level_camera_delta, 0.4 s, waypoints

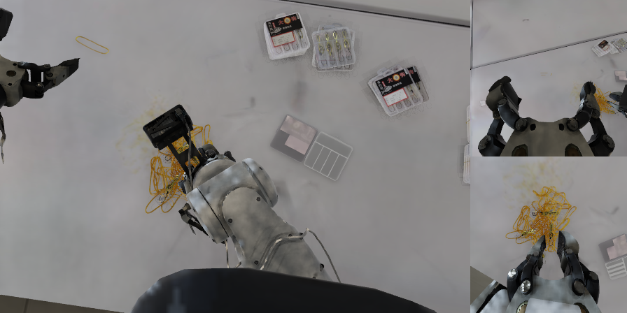R -59 975 167, -24 90 35, 83 0 56, 23. L -286 799 314, 34 54 77, 92 -1 -39, 120. Camera 1028, 0 98 18, 100 0 0

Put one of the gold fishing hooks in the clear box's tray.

R496532501500502499499
